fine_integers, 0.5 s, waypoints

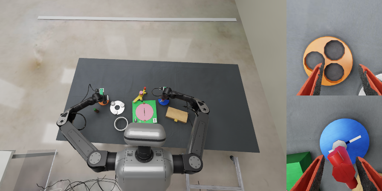R 503 -165 78, 17 -3 -98, -10 -100 1, 46. L 498 389 59, 35 5 -94, 11 -99 -1, 50. Camera 78 5 1225, 37 1 -93, 3 -100 0
50267,-16487,7834,31079,-1509,2756,4552,49832,38938,5914,-30607,-1733,-5507,5004

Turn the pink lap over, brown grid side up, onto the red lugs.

50392,-16980,8000,31136,4570,2721,4608,49825,38917,5917,-30616,-1707,-5516,5008
